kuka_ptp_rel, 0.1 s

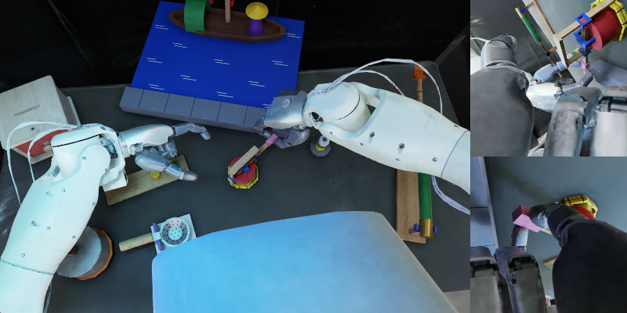R joints 81 -37 -10 76 -114 9 14, 488 -80 62, -7 11 -99, -79 -61 -1, 10, tips -37 -87 193, -36 -103 193, -20 -77 98, -1 -80 91, 17 -86 81. L joints 37 -43 54 85 -96 43 14, 426 103 134, -42 -72 -56, 91 -29 -30, 93, tips -63 48 198, -64 156 196, -20 75 101, 1 78 94, 18 84 83. Camera 173 44 791, 36 -4 -93, -11 -99 0

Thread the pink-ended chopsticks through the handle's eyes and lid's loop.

R: PTP_REL {A1 -0.06, A2 0.00, A3 0.01, A4 0.59, A5 0.04, A6 0.18, A7 -0.52}
R: GRIP(0.0)
L: GRIP(94.6)
